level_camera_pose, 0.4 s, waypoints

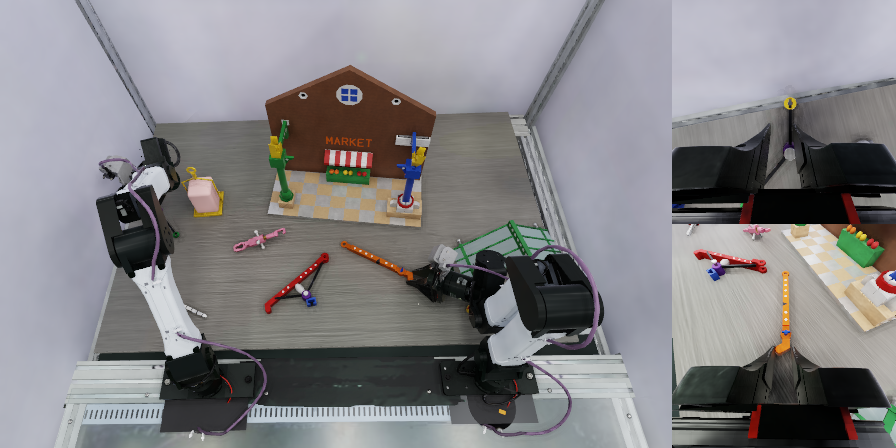R 168 948 395, -84 28 47, 48 -1 88, 24. L -545 937 602, -80 60 10, 17 6 98, 32. Camera 966, -2 87 50, 100 2 0
R542737349416528547548499588024 L364734400420560510517506598032

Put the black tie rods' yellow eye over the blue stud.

R542737349416528547548498588000 L364734403422561513519503598033
